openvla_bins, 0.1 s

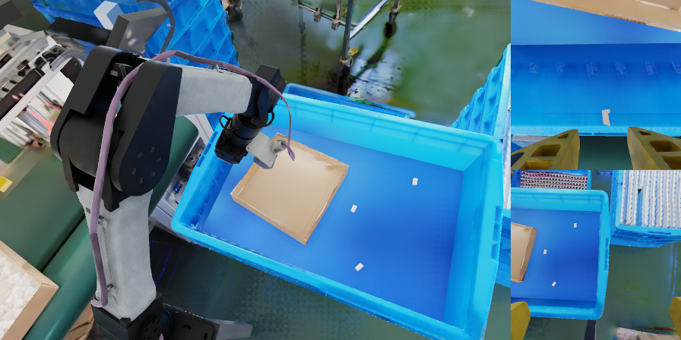R 339 -3 221, 29 -4 96, 94 20 -28, 94. L -58 -54 714, -29 23 93, -37 87 -33, 32. Camera 744, -16 -46 -87

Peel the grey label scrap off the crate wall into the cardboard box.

128 128 128 128 128 128 255 128 128 128 128 128 128 85
